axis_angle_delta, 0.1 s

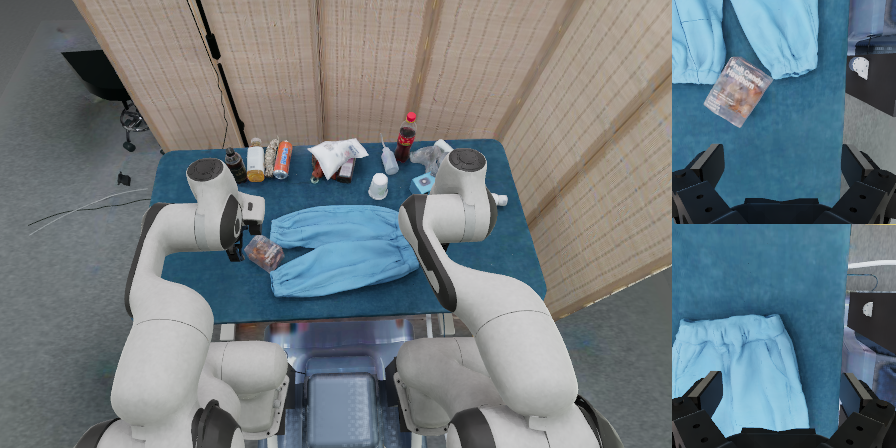R 331 -252 315, 0 -2 -100, -100 -1 0, 85. L 322 261 303, -2 1 -100, -100 0 2, 85. Camera -102 9 1216, 46 0 -89, -2 -100 -1

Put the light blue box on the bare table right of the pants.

right position: 1.3 -0.2 -0.7; rotation: -0.69 0.15 0.71 1.4
